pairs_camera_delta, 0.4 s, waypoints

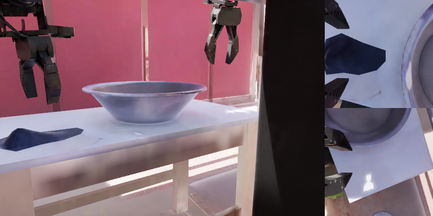R 196 -159 916, -4 92 38, 97 -5 24, 54. L -303 -4 687, 3 96 26, 75 16 -65, 108. Camera 201, 0 -98 -18

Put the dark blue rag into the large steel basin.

R: position x=+0 y=+0 z=+0 rotation rx=+0.0 ry=+0.3 rz=+0.4 grip=+1 | L: position x=+2 y=+16 z=-3 rotation rx=-5.0 ry=+3.8 rz=+2.2
